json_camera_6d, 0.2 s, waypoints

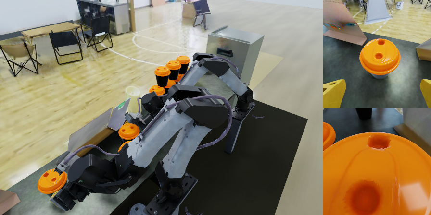R -138 134 852, -72 68 -15, -60 -49 64, 93. L -285 226 598, -84 17 52, 34 -58 74, 93. Camera 663, 0 -79 -61
{"right": {"position": [-0.138, 0.134, 0.852], "rotation": [-0.356, -0.548, -0.757, -0.599, -0.488, 0.635], "gripper": 0.093}, "left": {"position": [-0.285, 0.226, 0.598], "rotation": [-0.425, -0.797, -0.429, 0.338, -0.579, 0.742], "gripper": 0.093}}

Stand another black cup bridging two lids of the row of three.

{"right": {"position": [-0.135, 0.137, 0.855], "rotation": [-0.360, -0.537, -0.763, -0.614, -0.480, 0.627], "gripper": 0.094}, "left": {"position": [-0.285, 0.225, 0.598], "rotation": [-0.426, -0.796, -0.430, 0.338, -0.581, 0.741], "gripper": 0.094}}
